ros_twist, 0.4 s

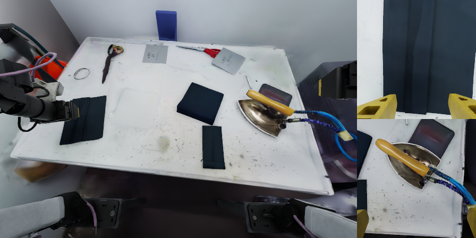R 273 -355 299, 44 -1 -90, -2 -100 1, 94. L 301 427 104, 34 14 -93, 23 -97 -6, 49. Camera 63 12 552, 46 2 -89, 2 -100 -1

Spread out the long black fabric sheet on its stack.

right_twist: {linear: {x: 0.000, y: 0.000, z: 0.000}, angular: {x: 0.00, y: 0.00, z: 0.00}}
right_gripper: {position: 0.094}
left_twist: {linear: {x: 0.001, y: -0.001, z: -0.002}, angular: {x: 0.01, y: 0.01, z: 0.01}}
left_gripper: {position: 0.050}
